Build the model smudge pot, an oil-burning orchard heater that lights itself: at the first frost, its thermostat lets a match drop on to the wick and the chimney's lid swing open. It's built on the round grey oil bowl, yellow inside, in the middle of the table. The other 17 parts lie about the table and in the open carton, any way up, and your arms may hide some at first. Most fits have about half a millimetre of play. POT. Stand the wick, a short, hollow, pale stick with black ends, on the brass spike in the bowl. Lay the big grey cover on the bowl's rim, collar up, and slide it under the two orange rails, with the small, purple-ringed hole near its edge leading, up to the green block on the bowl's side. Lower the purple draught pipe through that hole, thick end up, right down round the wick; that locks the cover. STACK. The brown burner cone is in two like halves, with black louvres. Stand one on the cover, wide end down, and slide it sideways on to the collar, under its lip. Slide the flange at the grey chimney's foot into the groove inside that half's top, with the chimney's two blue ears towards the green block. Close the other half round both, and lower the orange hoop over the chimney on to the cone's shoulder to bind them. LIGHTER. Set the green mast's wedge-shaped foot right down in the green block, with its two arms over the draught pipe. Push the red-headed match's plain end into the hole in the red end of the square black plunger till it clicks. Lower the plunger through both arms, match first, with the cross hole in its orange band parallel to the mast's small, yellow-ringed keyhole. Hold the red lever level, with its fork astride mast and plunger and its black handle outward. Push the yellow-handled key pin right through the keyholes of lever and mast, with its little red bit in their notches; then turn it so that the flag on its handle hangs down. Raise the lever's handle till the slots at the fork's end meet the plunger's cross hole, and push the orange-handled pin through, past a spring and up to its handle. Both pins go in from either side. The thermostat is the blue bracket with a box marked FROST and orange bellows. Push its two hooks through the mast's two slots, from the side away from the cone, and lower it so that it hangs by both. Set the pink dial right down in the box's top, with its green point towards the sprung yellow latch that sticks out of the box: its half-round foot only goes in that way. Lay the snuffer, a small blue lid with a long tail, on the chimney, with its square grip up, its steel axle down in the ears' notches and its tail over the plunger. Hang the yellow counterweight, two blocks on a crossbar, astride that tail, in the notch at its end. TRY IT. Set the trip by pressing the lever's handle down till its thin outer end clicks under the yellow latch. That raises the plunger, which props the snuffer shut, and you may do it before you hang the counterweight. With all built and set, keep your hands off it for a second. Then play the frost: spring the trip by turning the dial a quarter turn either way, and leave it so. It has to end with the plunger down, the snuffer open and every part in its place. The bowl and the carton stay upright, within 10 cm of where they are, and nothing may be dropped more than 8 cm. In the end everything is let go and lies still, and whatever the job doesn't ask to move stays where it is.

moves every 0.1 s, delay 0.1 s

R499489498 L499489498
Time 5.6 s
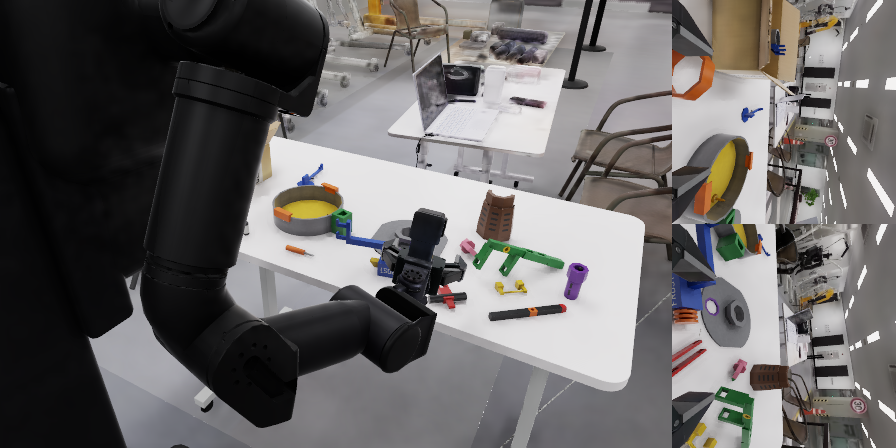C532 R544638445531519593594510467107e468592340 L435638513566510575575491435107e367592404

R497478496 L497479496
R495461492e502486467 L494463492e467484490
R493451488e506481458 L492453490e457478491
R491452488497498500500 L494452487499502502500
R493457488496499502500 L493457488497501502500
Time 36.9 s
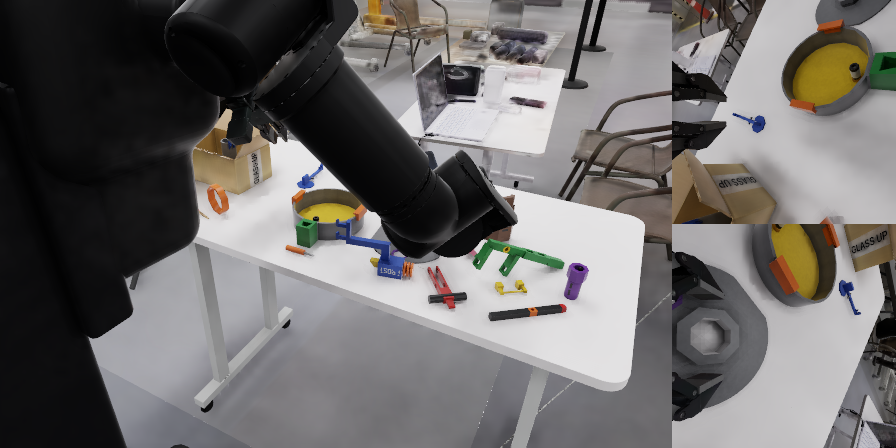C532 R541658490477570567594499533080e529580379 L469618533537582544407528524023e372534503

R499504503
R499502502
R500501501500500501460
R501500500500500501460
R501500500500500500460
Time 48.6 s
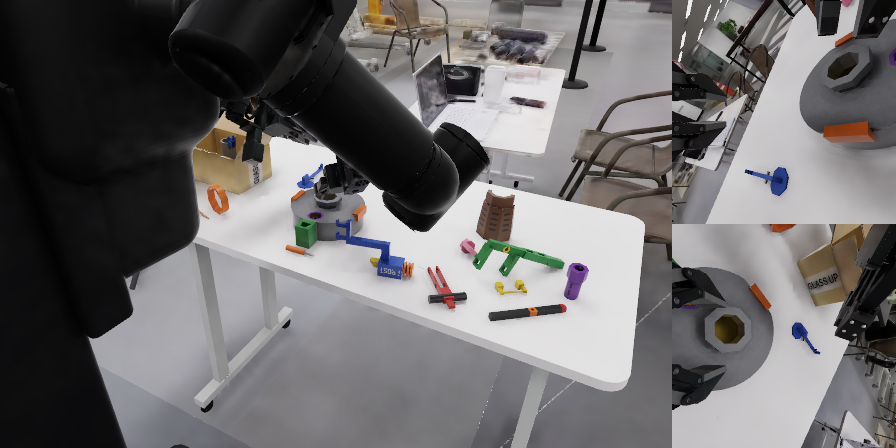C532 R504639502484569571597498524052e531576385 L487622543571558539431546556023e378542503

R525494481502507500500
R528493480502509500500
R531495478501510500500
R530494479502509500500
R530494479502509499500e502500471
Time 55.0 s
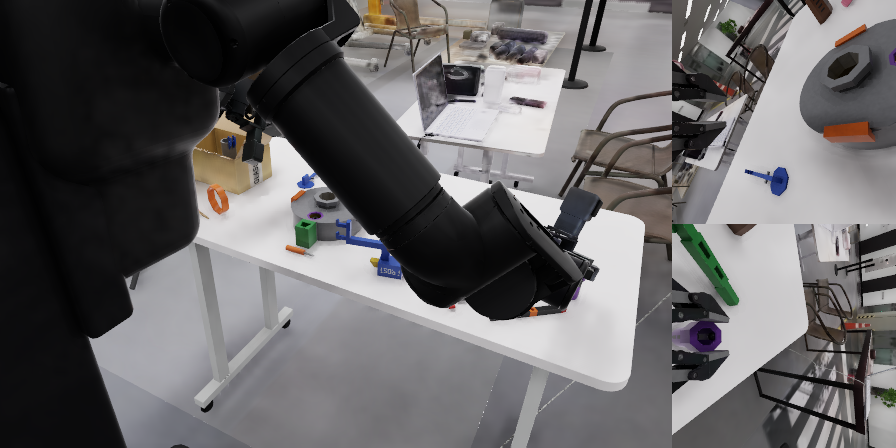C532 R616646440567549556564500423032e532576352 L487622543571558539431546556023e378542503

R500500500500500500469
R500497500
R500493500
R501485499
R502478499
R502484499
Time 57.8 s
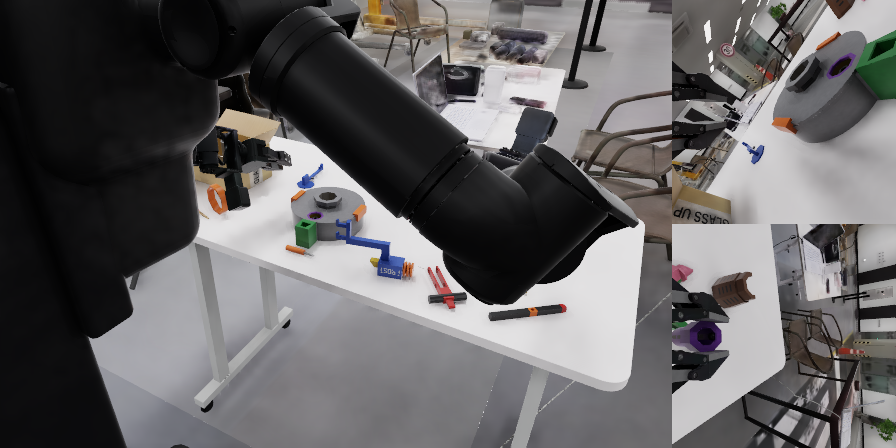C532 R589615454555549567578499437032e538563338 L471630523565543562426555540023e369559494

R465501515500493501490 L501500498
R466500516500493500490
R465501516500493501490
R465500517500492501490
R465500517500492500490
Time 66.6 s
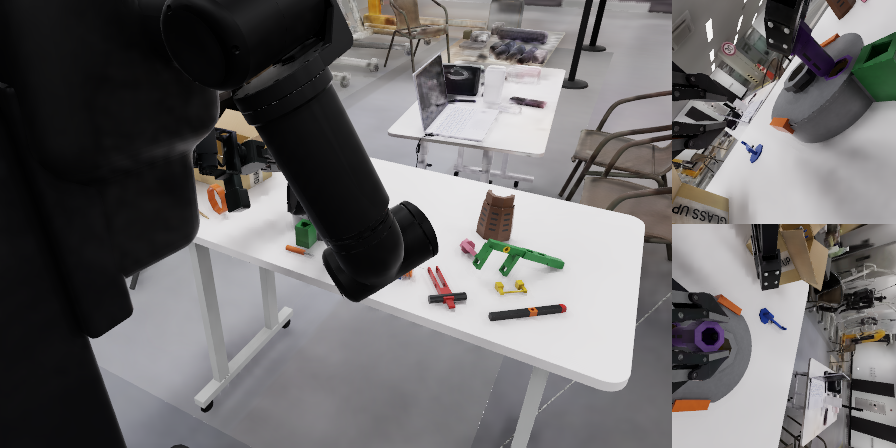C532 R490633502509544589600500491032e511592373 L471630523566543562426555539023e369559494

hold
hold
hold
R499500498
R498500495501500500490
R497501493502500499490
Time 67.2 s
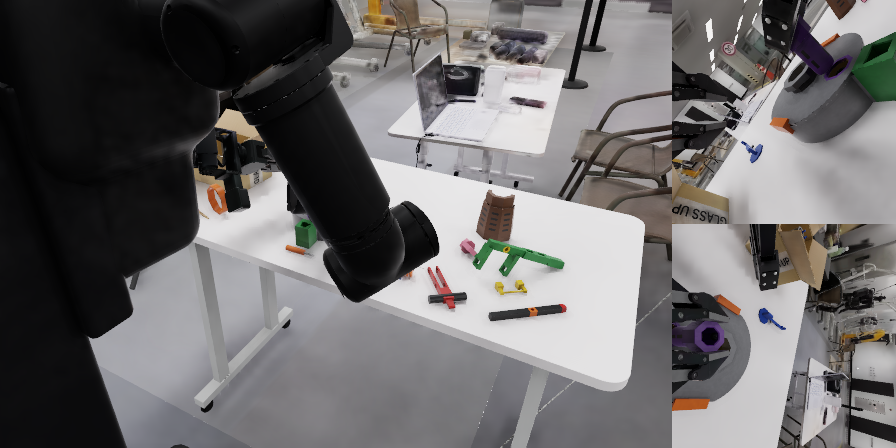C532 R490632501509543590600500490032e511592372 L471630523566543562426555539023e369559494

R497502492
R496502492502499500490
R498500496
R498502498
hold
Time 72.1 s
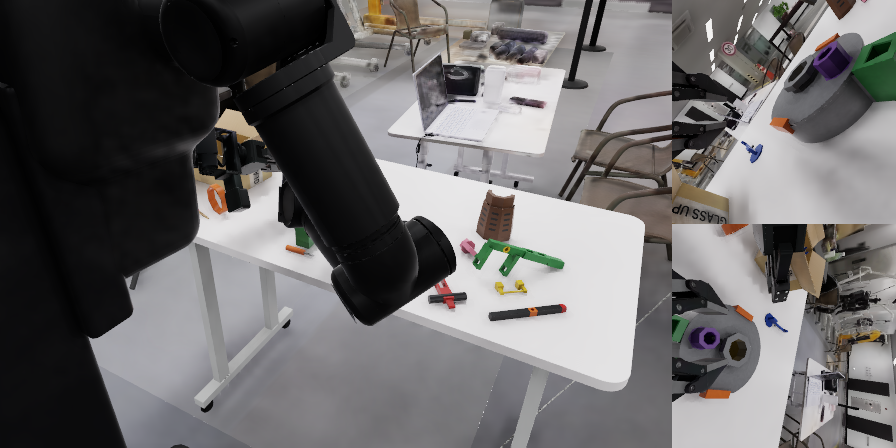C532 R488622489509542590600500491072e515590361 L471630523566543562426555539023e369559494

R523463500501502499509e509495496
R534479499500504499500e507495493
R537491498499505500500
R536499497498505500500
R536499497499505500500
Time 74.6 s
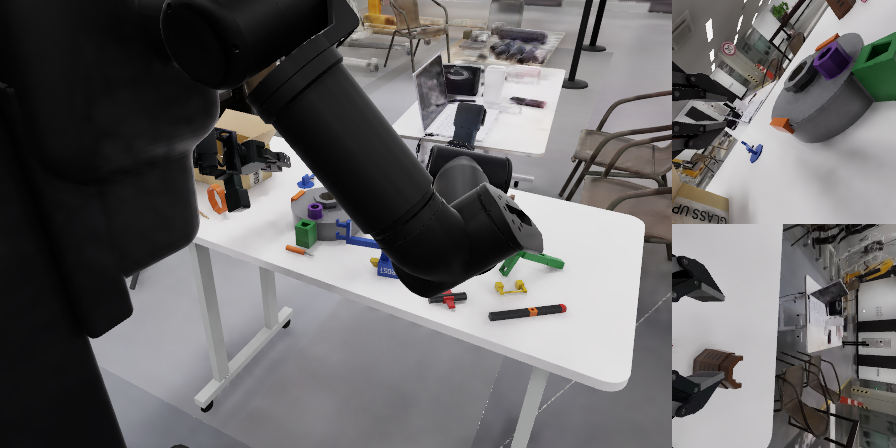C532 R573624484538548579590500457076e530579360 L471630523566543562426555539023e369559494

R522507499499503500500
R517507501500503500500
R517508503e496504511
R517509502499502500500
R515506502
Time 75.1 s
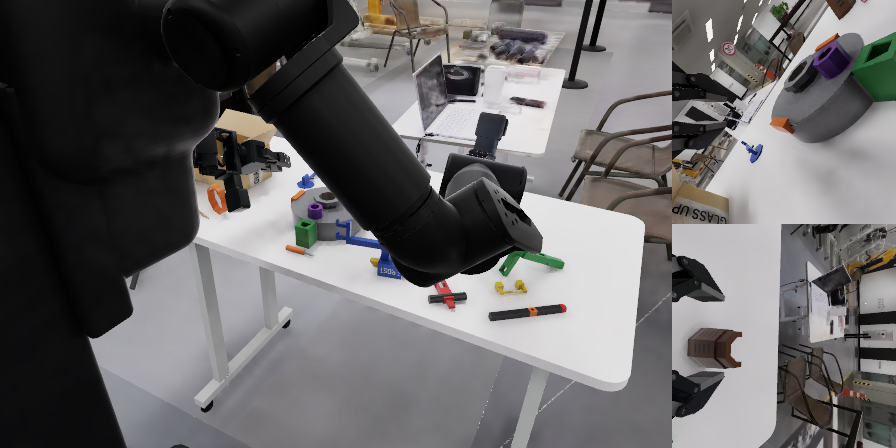C532 R582628485541549577588500453076e530580364 L471630523566543562426555539023e369559494

R512505502
R509504502500501499500
R506504503
R505504503
R506505504
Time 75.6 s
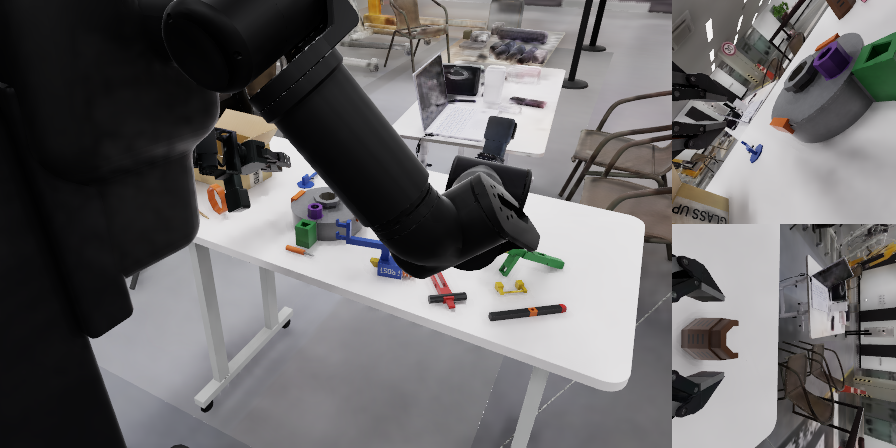C532 R586630486542549577588500452076e530580368 L471630523566543562426555539023e369559494

R506505504499501500500
R504503503
R502501502
R502502500
R501502499
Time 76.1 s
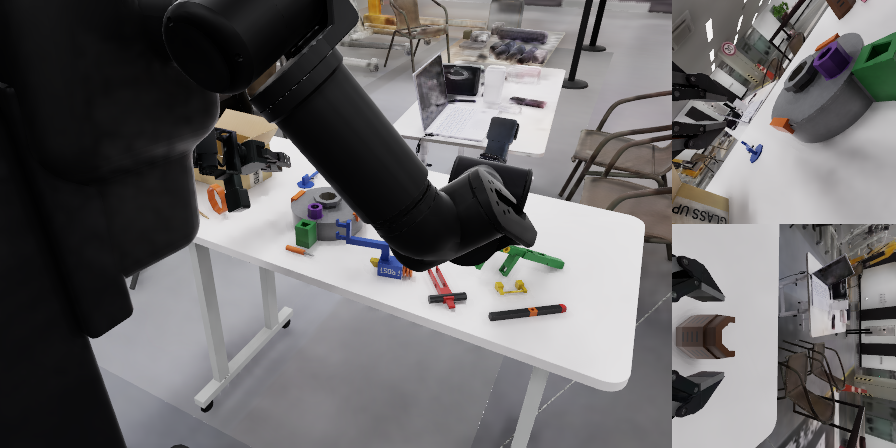C532 R588631487542549576588500452076e530580371 L471630523566543562426555539023e369559494

hold
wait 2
R502505504
R504509508
R506510514
R509509517
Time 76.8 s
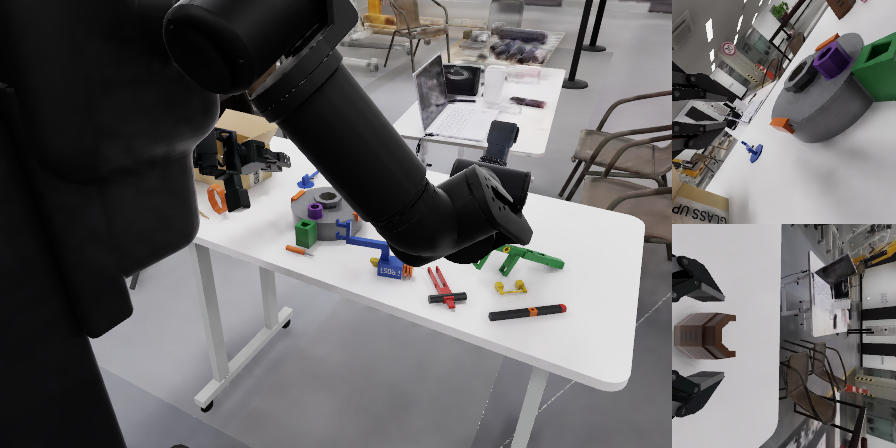C532 R590634490542549576588499452076e529580375 L471630523566543562426555539023e369559494

R508507516
R507505513
R505504510
R504503507
R502501505
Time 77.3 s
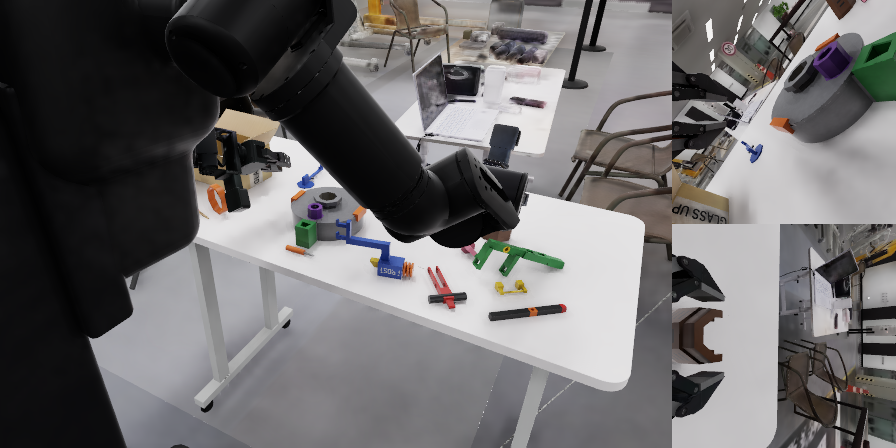C532 R593637495542549576588499452077e528579384 L471630523566543562426555539023e369559494

R501501503
R500500502500500500460
R500500501500500500460
R501500500500500500460
R501500500500500500460
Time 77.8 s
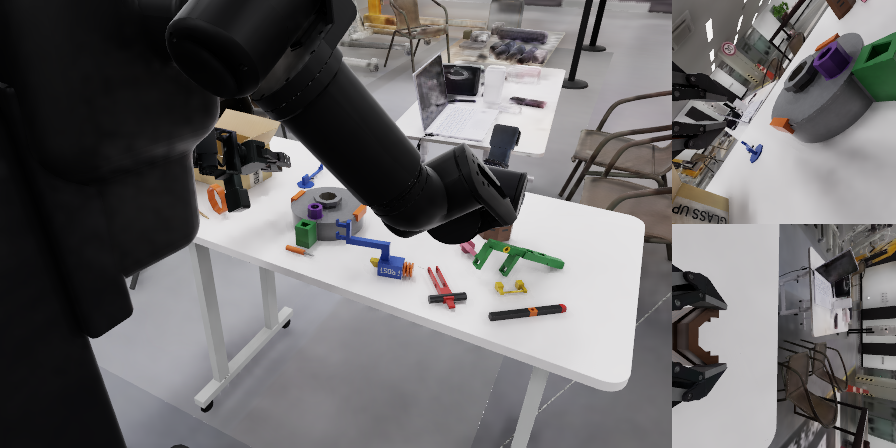C532 R593638496542549576587499452060e528578386 L471630523566543562426555539023e369559494

R500500500500500500460
R500500500500500500460
R500496500
R500493500
R501484500
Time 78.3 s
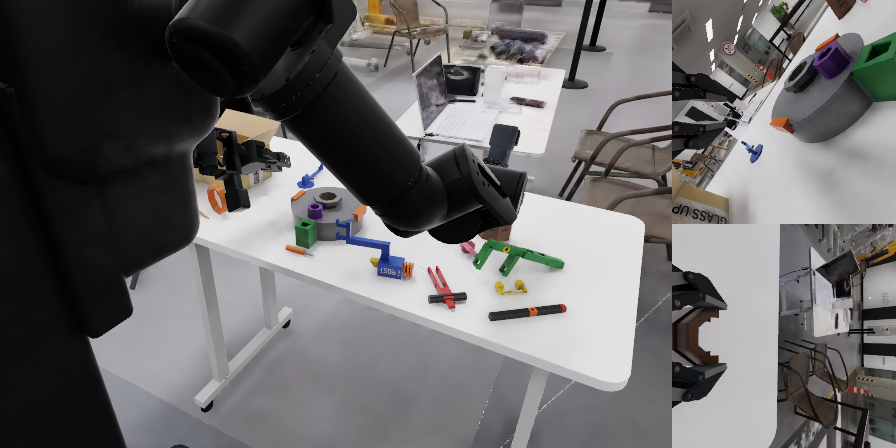C532 R592637496542550576588499452060e529578385 L471630523566543562426555539023e369559494

R503477500
R503482500
R502492500
R501499499
R502498499
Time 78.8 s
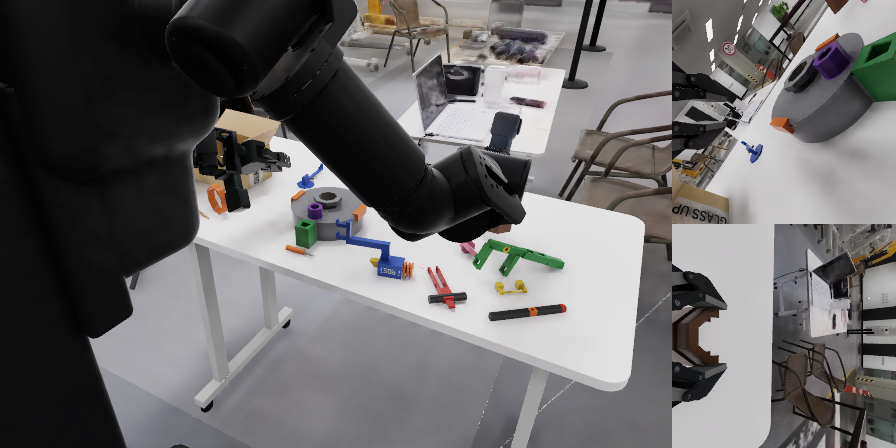C532 R592632496542550576588499452060e530578383 L471630523566543562426555539023e369559494

R502498500
R502498500
R502498500
R502498500
R501498500
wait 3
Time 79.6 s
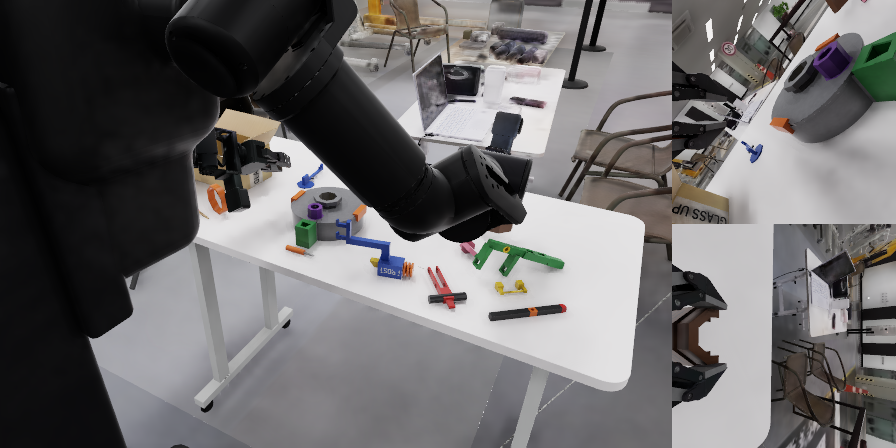C532 R593632496542549576588499452060e530578382 L471630523566543562426555539023e369559494

hold
R492498501500496500490 L505502503497500499500
R484497502500492500490 L509504506493500498500
R472497503500487500490 L516505511489499496500
R465497503500483500490 L520506515486498495500
R476499501499488500490 L515502512492499496500
R477499501499489499490 L515501513492499496500
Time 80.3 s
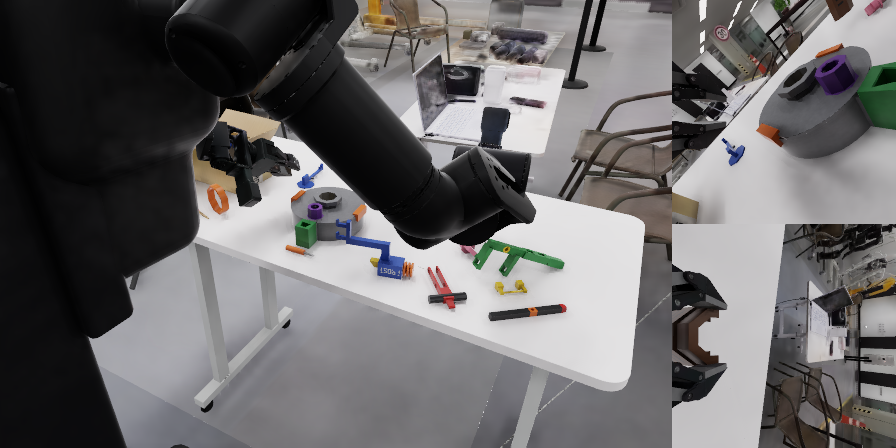C532 R580629498524549584596500472060e532577377 L478634527567551553429566526023e372559495

R468497503499485499490 L518508513486499496500
R475498502500489500490 L515502512491499496500
R476498501500488500490 L515501514492499496500
R468497502499484500490 L517508513487499495500
R476497503499489499490 L514502513491498496500
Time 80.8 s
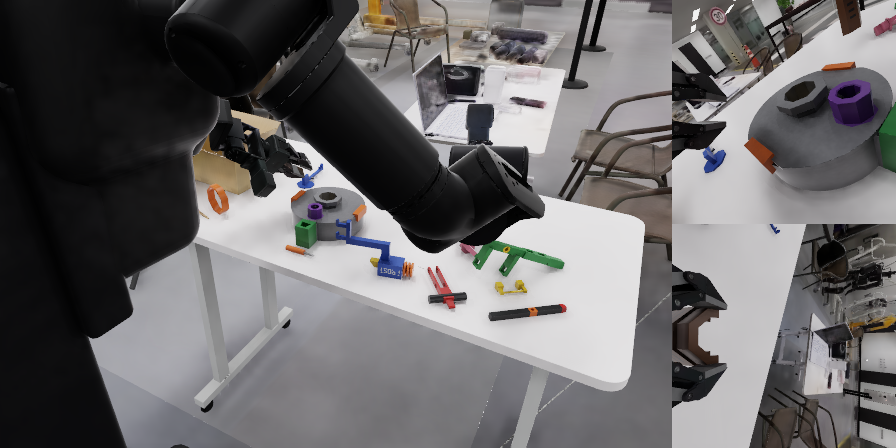C532 R567627500505549587600500494060e534576375 L485638531570557543434574511023e376559496

R477495503500489499490 L510500510494499498500
R469496503500484499490 L510503507493500498500
R476496503500488499490 L507500508496499498500
R477495503500489500490 L503498505
R469495503500485500490
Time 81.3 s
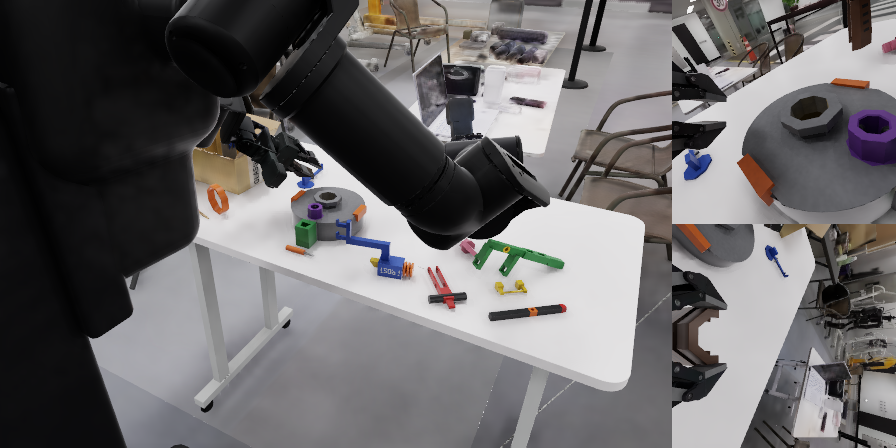C532 R553624501484549586598499518060e536574376 L489638535571558539436576503023e380560496

R476496504500489499490
R476496504500488499490
R468494504500484500490
R477496504500489500490
R476496504500489500490e496502509
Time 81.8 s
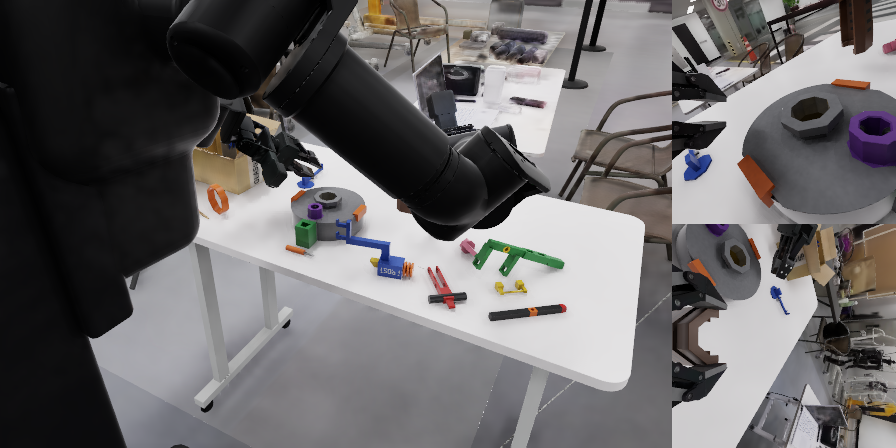C532 R540622503466549580592499540060e536572379 L489638535571558539436577503023e380560496

R468496503500484500490e496502512
R475495505500489501490
R477496505500489500490
R469496503500485499490
R474496504500489500490
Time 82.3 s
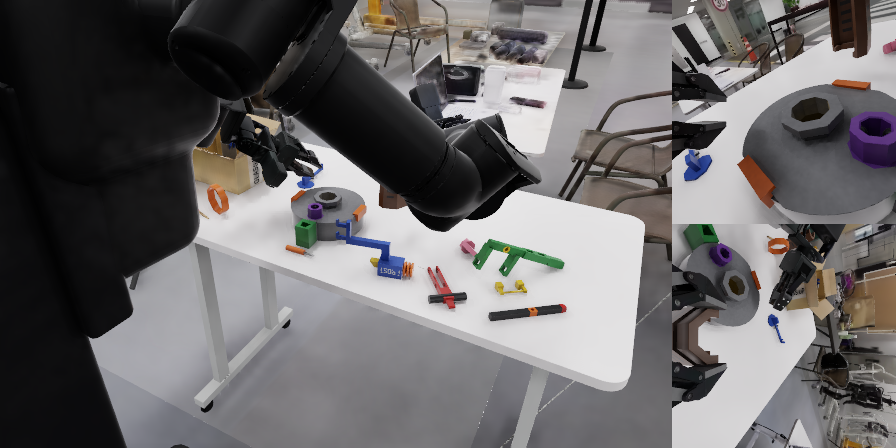C532 R528619504449549571581499559060e535572384 L489638535571558539436577503023e380560496

R475496504500488500490
R469496503500484500490
R474496505500489500490
R475495505500489500490
R469496503500484500490
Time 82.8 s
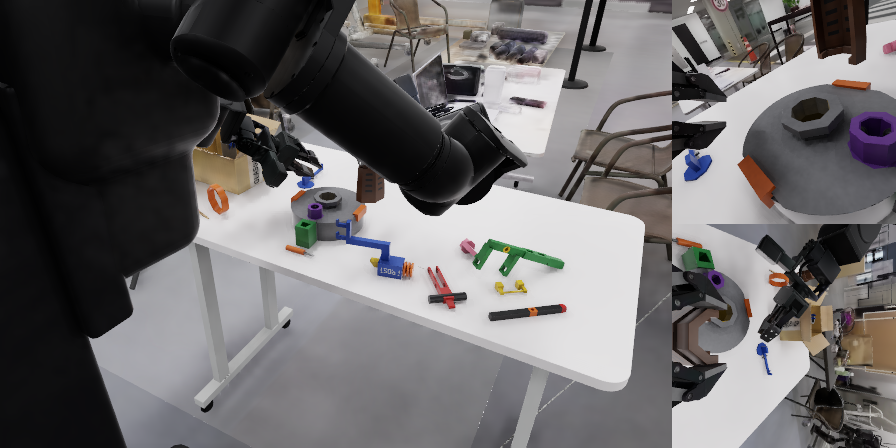C532 R516617505436549559567499574060e534571391 L489638535571558539436577503023e380560496

R474496504500488500490
R478498504500490500490
R478500502499489499490
R477500503500490500490
R485505503500494500490
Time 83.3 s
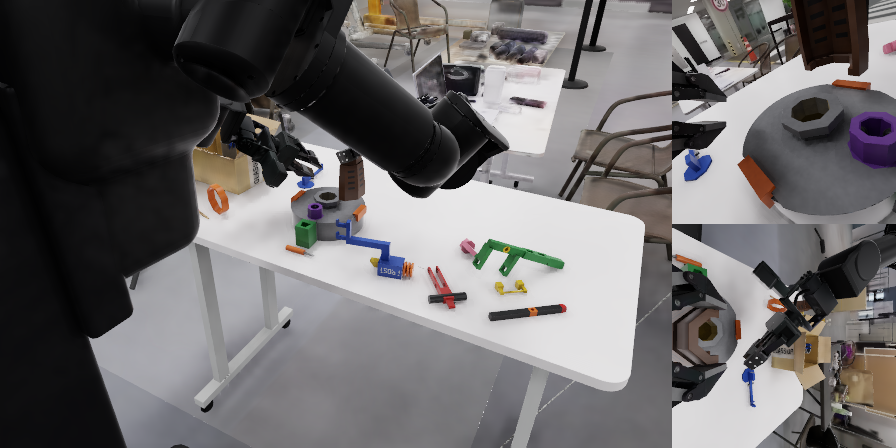C532 R503615507425549544550498587060e530569399 L489638535571558539436577503023e380560496

R491512501499496500490
R492513500499497500490
R493510501500497500490
R496506500
R497506500
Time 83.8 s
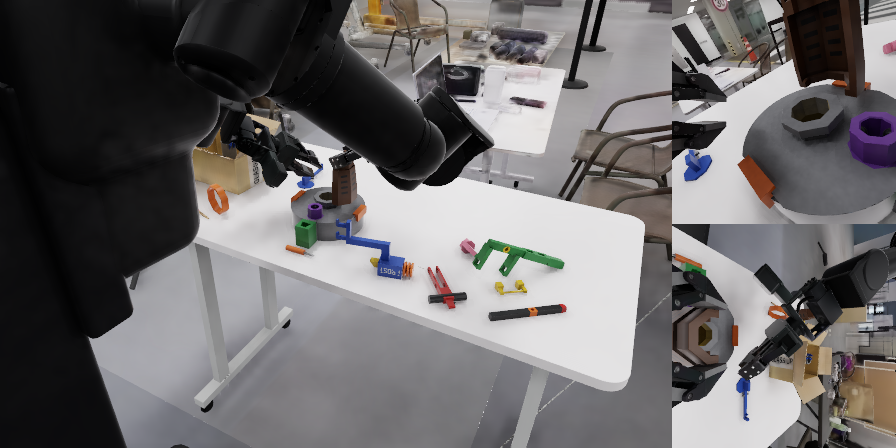C532 R501620507423549540545498589060e527569404 L489638535571558539436577503023e380560496

R498507500
R497509499
R497509499
R497508499
R497506499
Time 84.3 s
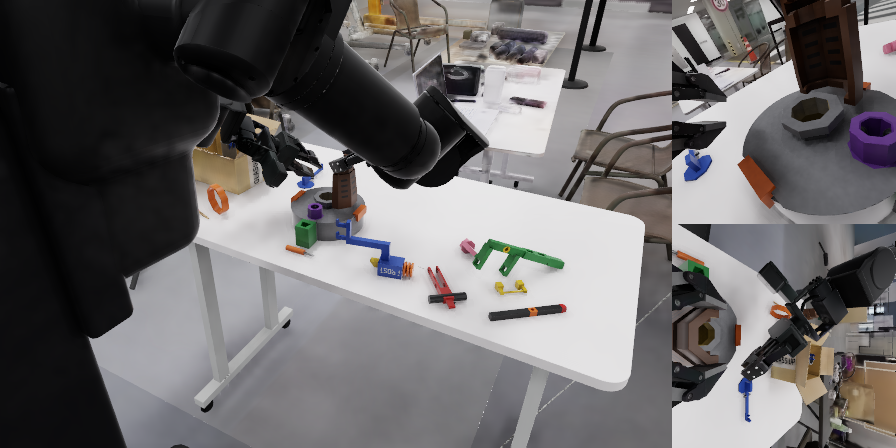C532 R501622507423549540545498589060e526570405 L489638535571558539436577503023e380560496

R497503499
R497502499
R497502499
R497502499
R498502499
hold
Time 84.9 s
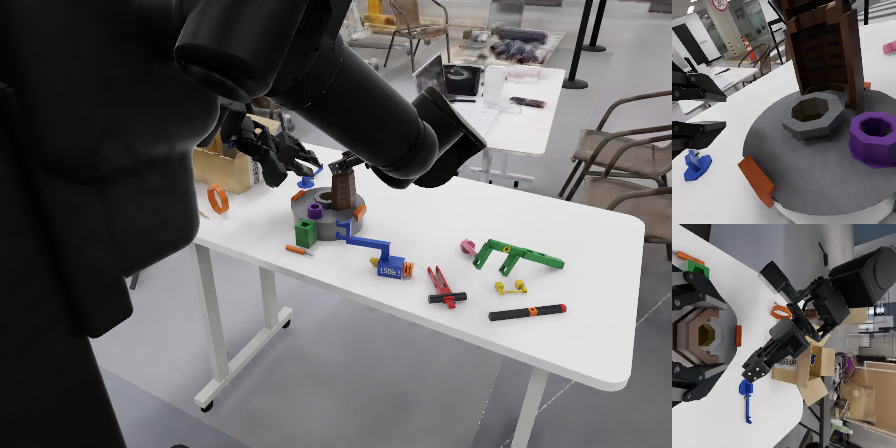C532 R500623507423549540545498589060e525570406 L489638535571558539436577503023e380560496

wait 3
R499500500
R498499500500501501490
R498500500
R501502499
R503503500
R502503501
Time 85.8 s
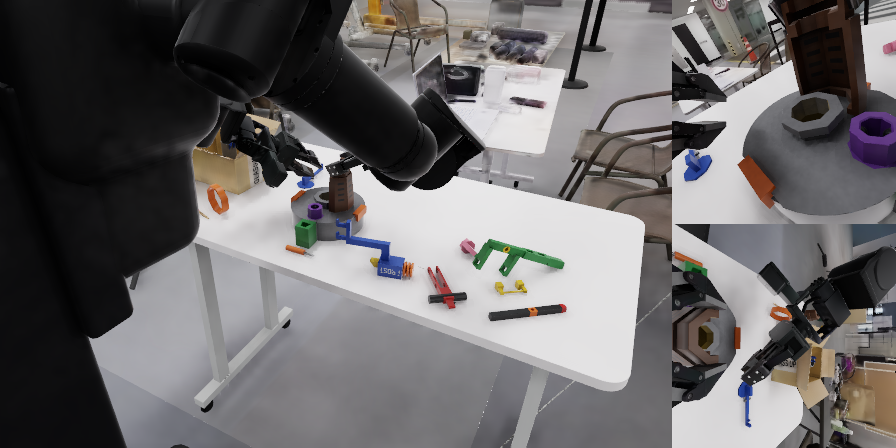C532 R500624507423549540546499589060e525571406 L489638535571558539436577503023e380560496

R499501502
R497500502
R496499503
R496499503
R494499503
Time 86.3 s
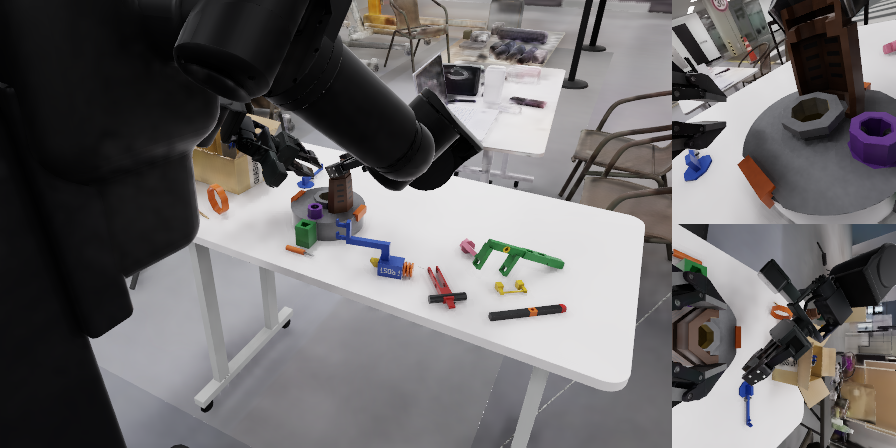C532 R498625508423549540546499589060e524571406 L489638535571558539436577503023e380560496

R494499503
R493499504
R493500504
R492499504
R494499504e501495504
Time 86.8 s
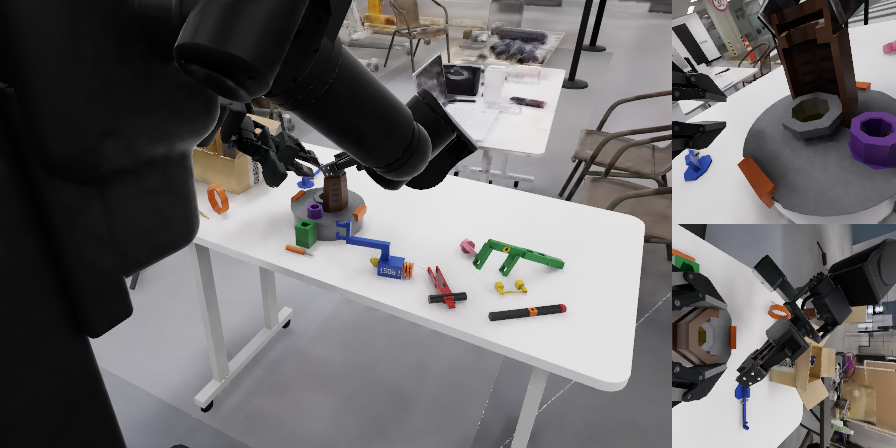C532 R495625509423549540546499589060e523571407 L489638535571558539436577503023e380560496

R495499503e502495504
R499500501
R501500501
hold
hold
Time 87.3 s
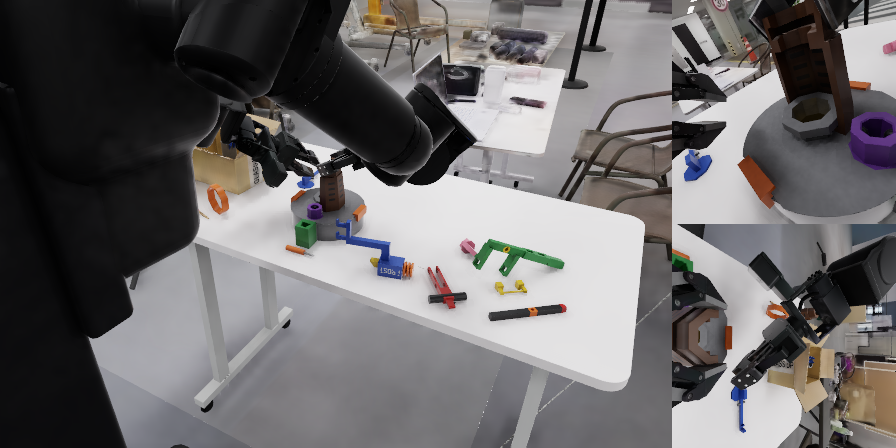C532 R494625510422549540546499589060e523570408 L489638535571558539436577503023e380560496

hold
hold
R501500501500500500514
R501500501500500500509
R500500500500500500507
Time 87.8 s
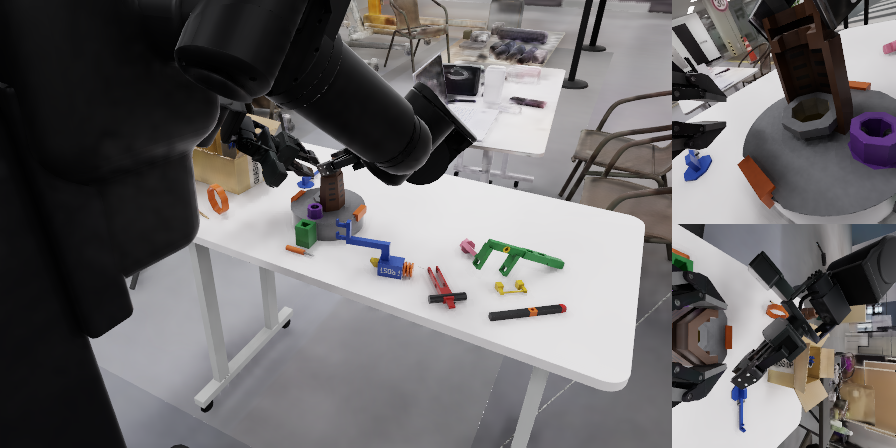C532 R494625510423549540546499589067e523570408 L489638535571558539436577503023e380560496

hold
hold
R501502499
R501502499
hold
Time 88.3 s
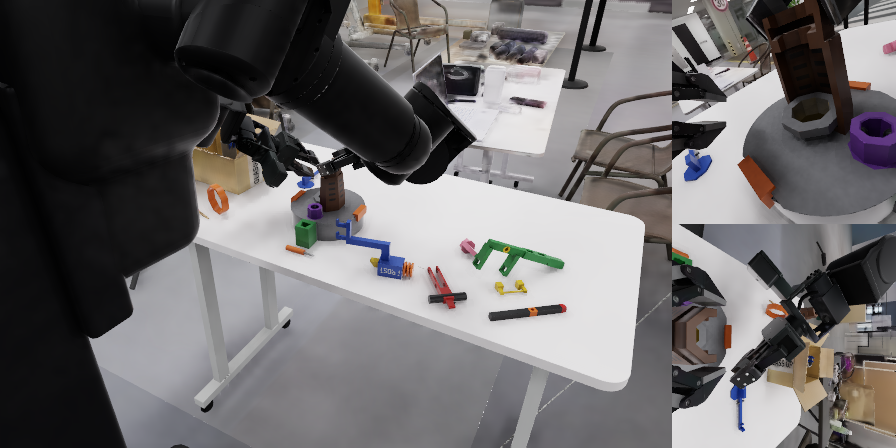C532 R494625510423549540546499589068e523570409 L489638535571558539436577503023e380560496

hold
hold
R504497498 L493494503499498503535
R509494495 L486487507497496505535
R515493494500500499500 L480478512496494507525
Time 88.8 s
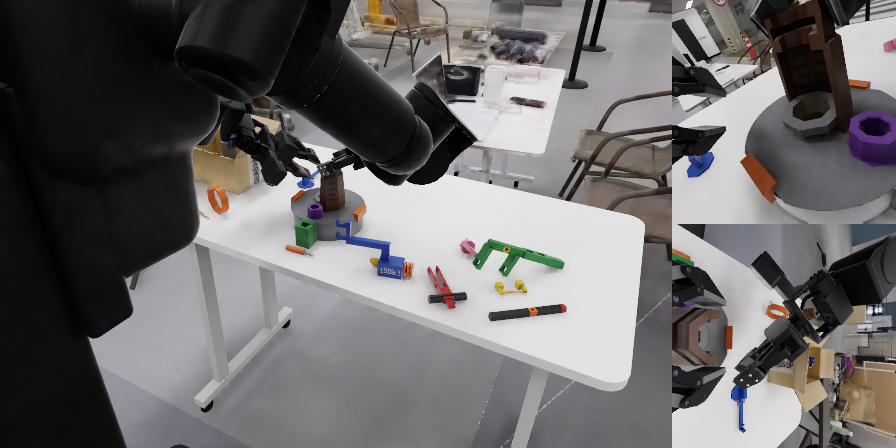C532 R495624509422549540545499589068e524569408 L486637536568562540433574500051e378557497

R517493493499501498500 L477474515496494509507
R516493494 L479473514497494508500
R518497496499500496500 L479473514496494508500
R520503496498500493500 L477474513495494508500
R521504496498501492500 L479474514497494507500
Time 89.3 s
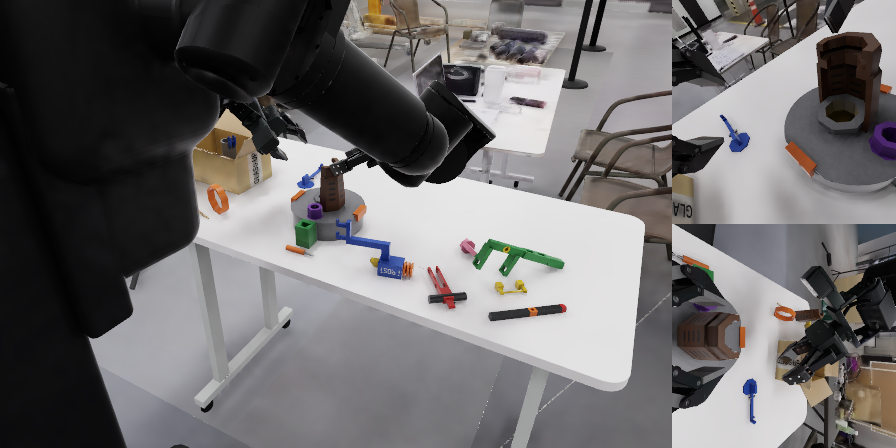C532 R503623506426554539546499589068e529568404 L474625542552575540422561486057e371549499

R522508496498501490500 L478475514496494508500
R523511496497501488500 L476475513495493509500
R521510497497500489500 L479474515497494508500
R524512497497500487500 L477481515496493509500
R528515496496501485500 L471486516494492511500e496494500
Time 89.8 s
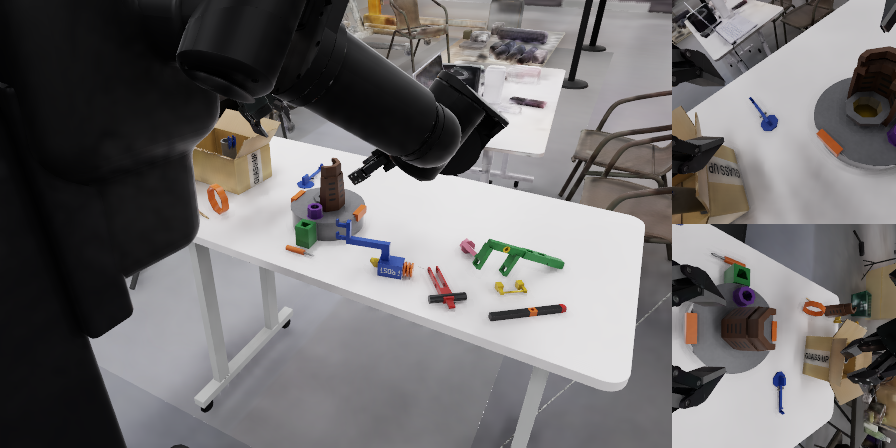C532 R514629503438570536546495589068e532565403 L463615548534586538416546472057e367542500

R520510497497501490500 L479490513497494507500e497498499
R519509498498501490500 L479501513497494507500
R526514496496501486500 L472513513494493511500
R520510497497500490500 L478509512496494508500
R514505499499500493500 L479509511496494508500
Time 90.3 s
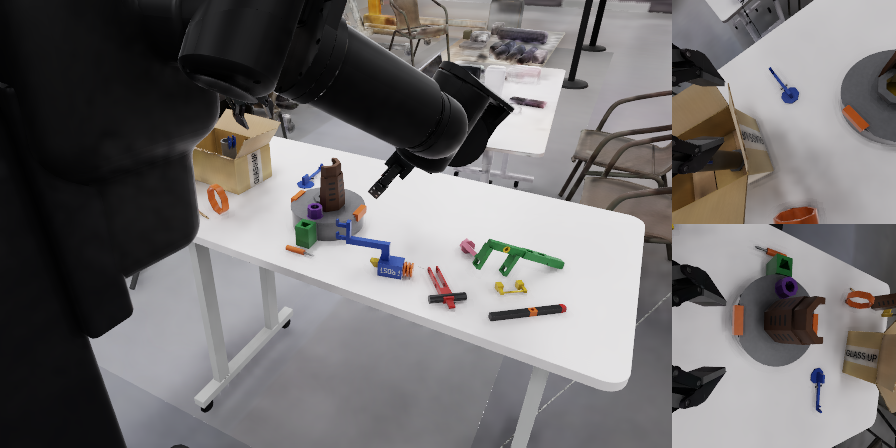C532 R525636501454583532545491589068e533562404 L450616555516592535414530459057e368540501

R513506499498501493500 L474514512494493511500
R510505499498500495500 L478512512496494509500
R505501501 L479512511496494508500
L476514511495494509500
R499498502 L478512511496494508500
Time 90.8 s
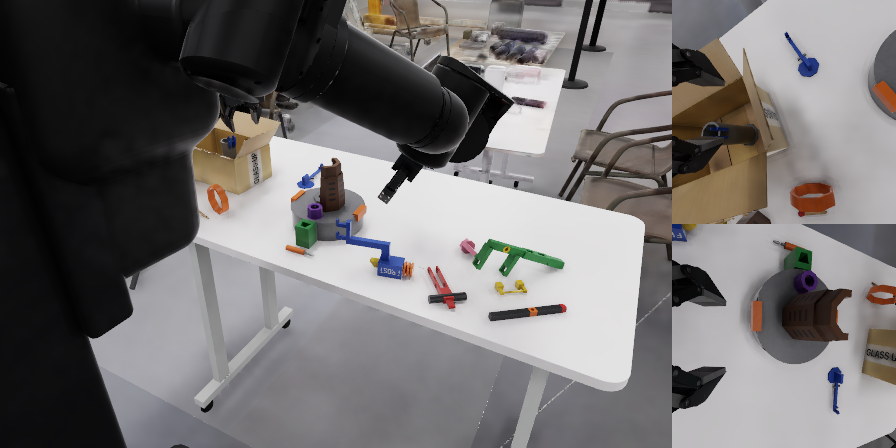C532 R529638500459586530545490589068e533561405 L439622561497596527415512448057e372540502

R499499501 L484511508497496507500
R500499501 L487512506497497505500
L489511506498497504500
L489510504498497504500
L492509501498498503500
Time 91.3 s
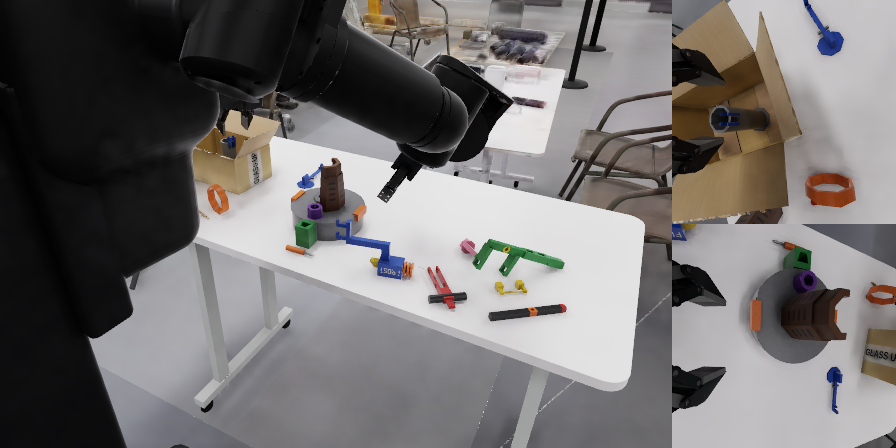C532 R529638501460586530545490589068e533561405 L433626564488597523418503443057e376542502

L494507500
L495507500
L496509501499500502500
L496510501e504508499
L496509500e503508498
